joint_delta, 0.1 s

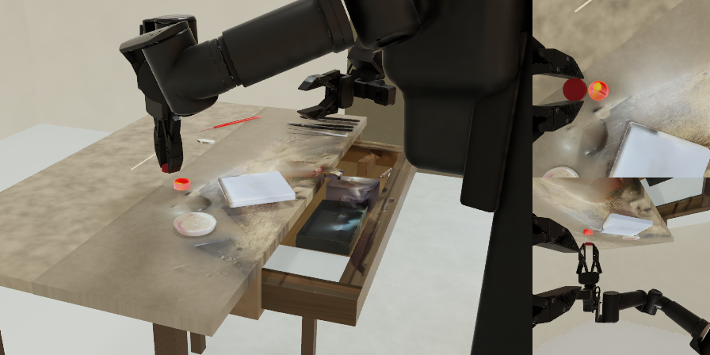R joints -56 -62 76 -79 60 -57 -49, 388 -132 159, 9 100 0, 0 0 100, 52. L joints -67 40 -73 -92 -19 34 -87, 507 188 60, 0 -2 -100, -97 26 -1, 33. Camera -451 999 542, 60 -71 -38, -76 -65 1

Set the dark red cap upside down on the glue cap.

R500500500500500500500501 L494493490506491506493488
